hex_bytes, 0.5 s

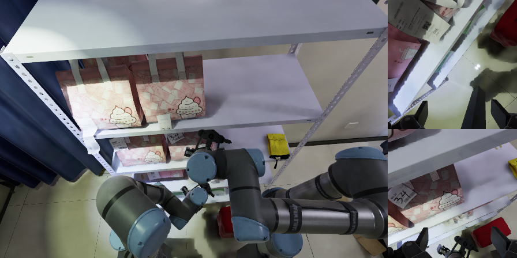R 15 749 376, 6 84 54, 95 12 -30, 88. L -74 1218 338, -19 95 23, 65 30 -70, 88. Camera 2126, -3 83 55, 100 4 0

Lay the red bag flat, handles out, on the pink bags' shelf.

7D18F28C87C176A87C00082686587981F808818000
